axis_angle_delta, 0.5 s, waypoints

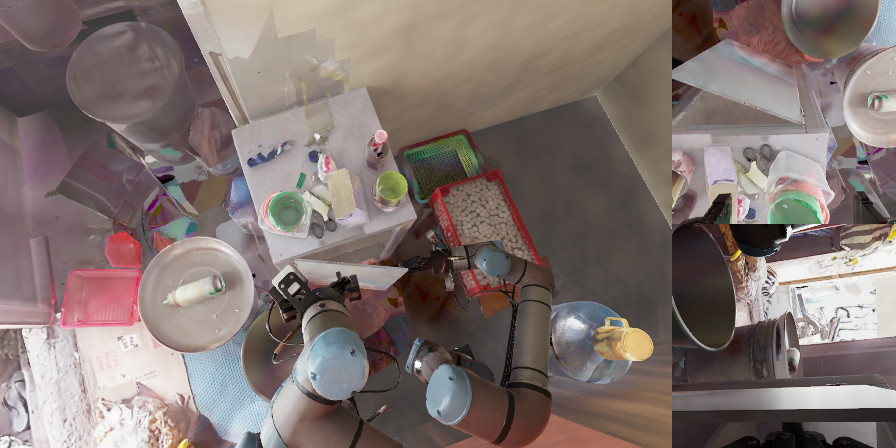R 393 -91 482, 19 96 -20, 13 17 98, 0. L 368 147 908, 47 -1 -88, 2 100 0, 88. Camera 266 142 1705, 25 -9 -96, -31 -95 0

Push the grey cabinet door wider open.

right position: -3.2 2.8 0.0; rotation: 0.41 -0.05 0.91 6.1; gripper: 0.0
